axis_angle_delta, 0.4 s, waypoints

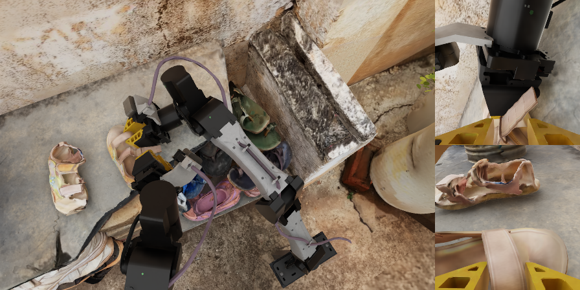R 481 57 36, 14 97 -22, 98 -16 -9, 22. L 387 26 73, 91 -19 -36, -41 -37 -83, 22. Camera 147 -12 650, 32 -16 -93, -48 -87 -2

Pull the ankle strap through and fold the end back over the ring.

right position: 0.3 -0.2 -0.4; rotation: -0.63 -0.16 -0.76 1.5; gripper: 1.6
left position: 0.5 -0.1 -1.6; rotation: 0.32 -0.10 0.94 1.0; gripper: 2.2
